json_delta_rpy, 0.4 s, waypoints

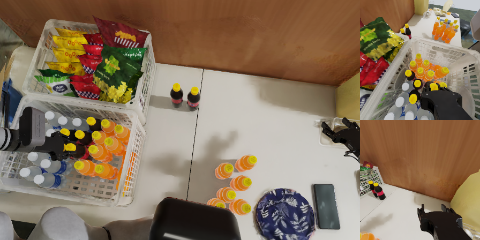R 430 -427 265, 77 29 -57, 37 -93 3, 64. L 214 397 224, 15 -41 -90, -94 -35 0, 28. Camera 127 21 1008, 30 5 -95, 18 -98 0

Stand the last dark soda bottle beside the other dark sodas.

{"left": {"position": {"x": 5.2, "y": -6.3, "z": 151.2}, "rotation": {"roll": 0.0, "pitch": -0.4, "yaw": -0.3}, "grip": 0.00}}
